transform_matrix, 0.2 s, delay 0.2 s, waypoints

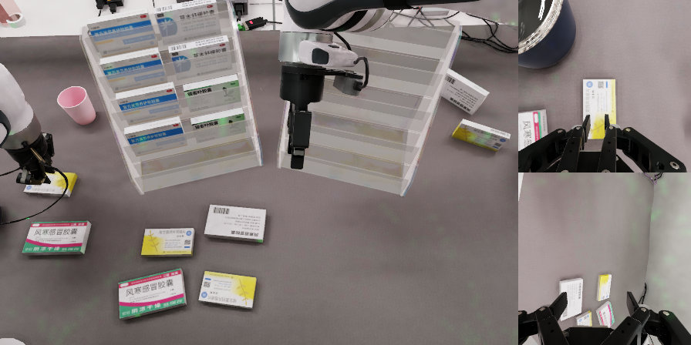R 347 -43 221, -64 9 -77, -77 1 64, 88. L 429 540 55, 2 19 -98, 100 -8 0, 26. Camera -23 2 799, 52 3 -86, 0 -100 -4
right matrix: -0.060 -0.770 -0.635 0.347 -0.996 0.006 0.086 -0.043 -0.063 0.638 -0.767 0.221; gripper: 0.088
left matrix: 0.083 0.996 0.019 0.429 0.978 -0.085 0.193 0.540 0.194 0.002 -0.981 0.055; gripper: 0.026

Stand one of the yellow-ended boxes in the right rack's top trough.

right matrix: -0.069 -0.763 -0.643 0.348 -0.996 0.014 0.090 -0.042 -0.060 0.647 -0.760 0.219; gripper: 0.089
left matrix: 0.083 0.996 0.018 0.429 0.979 -0.085 0.187 0.540 0.188 0.002 -0.982 0.055; gripper: 0.025
